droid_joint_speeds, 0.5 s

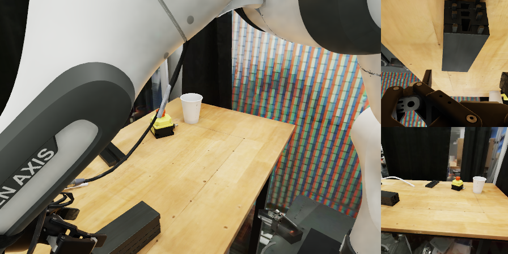R joints 49 32 2 -93 -28 86 150, 424 321 120, 0 -72 -69, 100 0 -1, 88. Camera 66 455 508, 57 -67 -47, -76 -65 0

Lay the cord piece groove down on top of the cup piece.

done
